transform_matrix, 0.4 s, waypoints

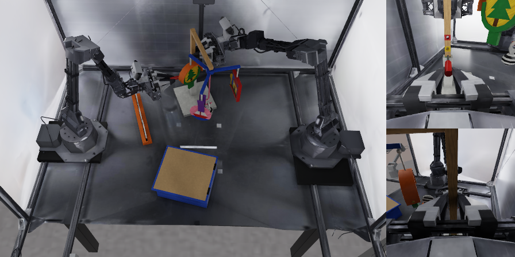R 278 26 256, -33 94 -2, 94 33 0, 16. L 246 116 139, 33 -94 0, -94 -33 0, 13. Camera -742 4 1206, 57 1 -82, 3 -100 0
right matrix: -0.003 0.942 -0.334 0.278 0.021 0.334 0.942 0.026 1.000 -0.004 -0.021 0.256; gripper: 0.016
left matrix: 0.006 -0.944 0.331 0.246 -0.003 -0.331 -0.944 0.116 1.000 0.004 -0.005 0.139; gripper: 0.013

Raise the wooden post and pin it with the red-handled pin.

right matrix: -0.038 0.943 -0.331 0.278 -0.021 0.330 0.944 0.026 0.999 0.042 0.007 0.285; gripper: 0.000
left matrix: 0.004 -0.944 0.330 0.249 -0.006 -0.330 -0.944 0.110 1.000 0.002 -0.007 0.139; gripper: 0.000
